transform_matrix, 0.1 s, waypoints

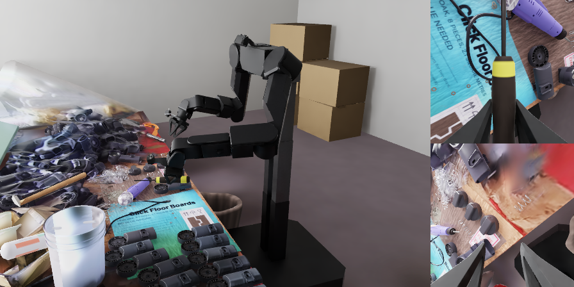R 465 -301 137, 55 15 -82, -62 -58 -52, 43. L 606 237 138, 14 -43 -89, -29 -88 38, 27. Base. Camera 898 1608 796, -31 -89 -34, -94 33 0
right matrix: 0.560 -0.622 0.547 0.465 -0.798 -0.583 0.154 -0.301 0.224 -0.522 -0.823 0.137; gripper: 0.043
left matrix: 0.946 -0.293 0.140 0.606 -0.208 -0.877 -0.433 0.237 0.250 0.381 -0.890 0.138; gripper: 0.027
base: 0.000 0.000 0.000

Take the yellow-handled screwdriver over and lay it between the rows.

right matrix: 0.560 -0.622 0.547 0.466 -0.798 -0.583 0.154 -0.329 0.224 -0.522 -0.823 0.130; gripper: 0.044
left matrix: 0.946 -0.293 0.140 0.613 -0.208 -0.877 -0.433 0.259 0.250 0.381 -0.890 0.133; gripper: 0.000
base: -0.001 0.000 -0.001
